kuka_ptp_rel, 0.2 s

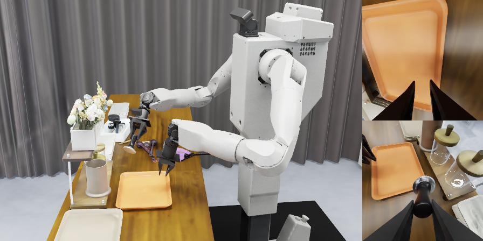R joints -26 -40 36 103 -20 -42 38, 610 -75 160, 40 67 -63, 89 -45 8, 31. L joints 36 50 -57 -112 -31 41 74, 517 162 78, 25 -8 -97, -95 16 -26, 26. Torso joints -65. Base. Camera 781 1734 902, -20 -92 -34, -98 21 0

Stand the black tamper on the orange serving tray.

R: PTP_REL {A1 -0.49, A2 -0.31, A3 0.68, A4 0.00, A5 -0.80, A6 0.19, A7 -0.31}
R: GRIP(17.1)
L: PTP_REL {A1 -4.73, A2 1.60, A3 2.37, A4 -4.38, A5 -0.94, A6 -1.29, A7 -11.83}
L: GRIP(26.1)
